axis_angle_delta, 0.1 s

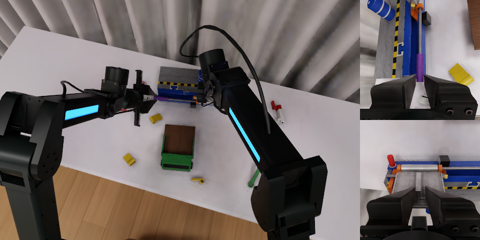R 520 -21 108, 40 4 -91, -10 100 0, 14. L 504 162 56, 52 -46 -72, -84 -9 -54, 12. Camera 149 6 763, 38 7 -92, 20 -98 0

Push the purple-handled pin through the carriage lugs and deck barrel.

right position: 0.0 0.0 0.0; rotation: 0.02 0.85 0.53 0.2; gripper: 1.4
left position: 0.0 -0.7 0.0; rotation: -0.07 -0.53 -0.85 0.3; gripper: 0.0
